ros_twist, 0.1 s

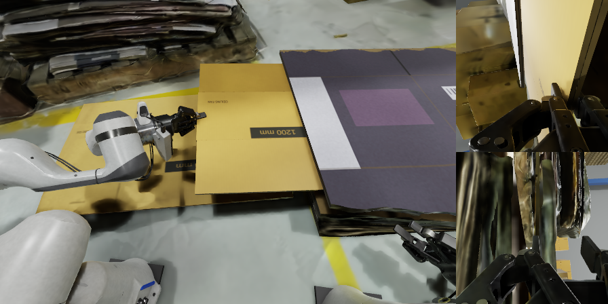R 214 -423 128, 65 76 5, 1 -7 100, 48. L 524 163 152, 56 -79 -24, -5 26 -96, 15. Camera 72 -10 684, 51 10 -86, 11 -99 -5

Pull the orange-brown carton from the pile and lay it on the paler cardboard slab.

right_twist: {linear: {x: 0.000, y: 0.000, z: 0.000}, angular: {x: 0.00, y: 0.00, z: 0.00}}
right_gripper: {position: 0.048}
left_twist: {linear: {x: 0.000, y: 0.000, z: 0.000}, angular: {x: 0.00, y: 0.00, z: 0.00}}
left_gripper: {position: 0.000}
